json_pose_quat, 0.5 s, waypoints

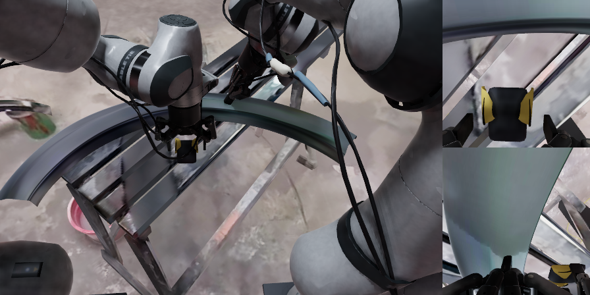R 516 -114 1006, -6 42 -90, -100 -2 6, 0. L 388 5 951, -6 0 -100, -1 -100 0, 89. Camera -132 -25 1602, 62 -7 -78, -7 -100 4
{"right": {"position": [0.516, -0.114, 1.006], "rotation": [0.131, -0.691, 0.689, 0.177], "gripper": 0.000}, "left": {"position": [0.388, 0.005, 0.951], "rotation": [0.002, 0.999, -0.005, -0.032], "gripper": 0.089}}

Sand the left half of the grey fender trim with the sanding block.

{"right": {"position": [0.515, -0.114, 0.999], "rotation": [0.126, -0.692, 0.688, 0.179]}, "left": {"position": [0.389, 0.007, 0.951], "rotation": [0.001, 1.000, -0.003, -0.031]}}
